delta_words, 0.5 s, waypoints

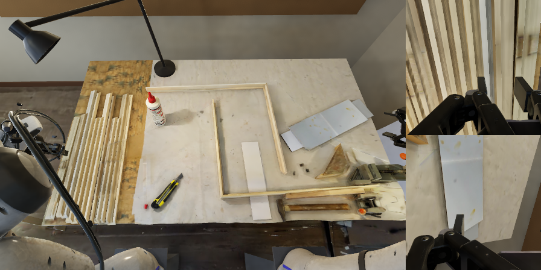R 709 732 411, -29 67 68, -26 -74 62, 89. L -578 816 317, 18 98 11, -98 17 7, 39. Camera 926, 0 90 44, 100 0 0

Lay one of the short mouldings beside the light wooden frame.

R right 0 open 1 L left 36 down 44 near 2 tipnear 7 ccw 4 tipleft 5 close 9
